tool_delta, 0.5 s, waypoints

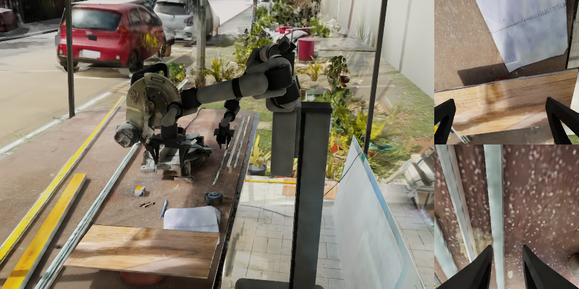R 36 817 2200, 0 99 14, -99 -2 14, 30. L -164 577 1404, -3 100 -8, 96 1 -29, 89. Camera 853, 0 34 94, 100 0 0

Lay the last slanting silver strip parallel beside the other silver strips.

R507491522502500501501 L500500500500500500501
